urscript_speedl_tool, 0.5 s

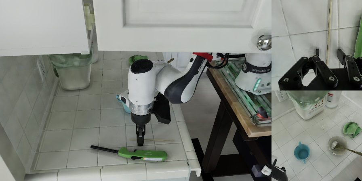R 16 729 610, -1 100 0, -4 0 -100, 48. Camera 740, 0 62 78, 100 0 0

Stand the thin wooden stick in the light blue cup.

speedl(in_tool([0.001, 0.000, -0.001, 0.00, 0.00, 0.00]), a=5)
rq_move(127)
